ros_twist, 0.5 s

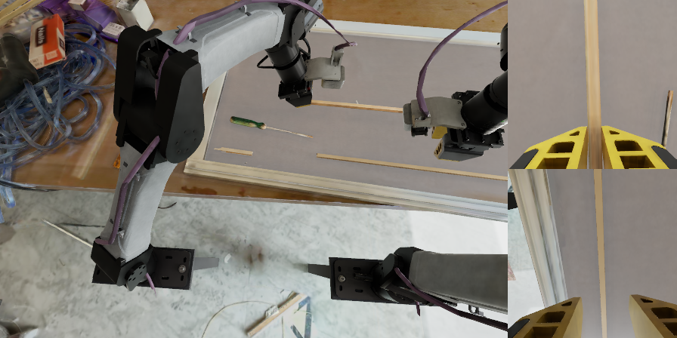R 251 -330 127, -1 1 -100, 100 -10 -1, 32. L 396 -93 60, -4 -43 -90, -100 7 1, 9. Camera 27 -8 545, 35 6 -93, 5 -100 -4

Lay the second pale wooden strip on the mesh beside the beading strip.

right_twist: {linear: {x: 0.000, y: 0.000, z: 0.000}, angular: {x: 0.00, y: 0.00, z: 0.00}}
right_gripper: {position: 0.032}
left_twist: {linear: {x: 0.000, y: -0.002, z: -0.037}, angular: {x: 0.00, y: -0.01, z: -0.02}}
left_gripper: {position: 0.000}
